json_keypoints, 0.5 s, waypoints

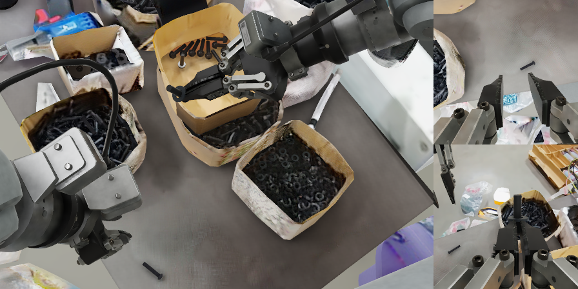R 386 26 229, 17 83 -54, 98 -19 2, 7. L 279 148 154, 5 -38 -92, -99 -11 -1, 25. Camera 68 187 860, 35 -24 -90, -38 -92 10
{"right": {"points": [365.4, -73.4, 293.2, 372.5, 28.3, 228.4, 399.3, 23.2, 229.0]}, "left": {"points": [273.4, 193.9, 264.9, 257.0, 145.5, 154.0, 301.5, 150.4, 154.4]}}

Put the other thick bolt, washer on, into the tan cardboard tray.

{"right": {"points": [478.6, -91.4, 297.7, 472.7, -43.4, 187.3, 492.7, -44.4, 187.7]}, "left": {"points": [222.5, 150.9, 191.2, 222.5, 105.3, 78.0, 260.4, 128.2, 77.5]}}
